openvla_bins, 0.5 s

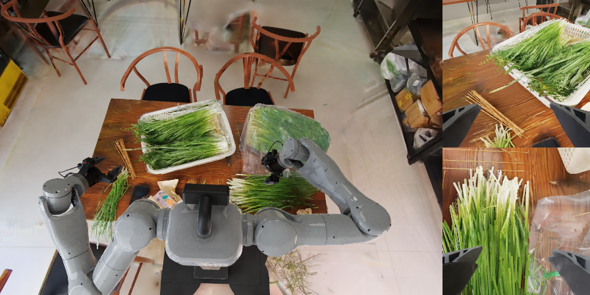R 202 115 1150, -36 42 84, 5 -89 46, 79. L -450 64 1045, 32 -38 87, 91 39 -16, 79. Camera 1213, 2 -47 -88

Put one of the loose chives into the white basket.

124 172 130 128 128 128 53 128 128 128 128 128 128 255
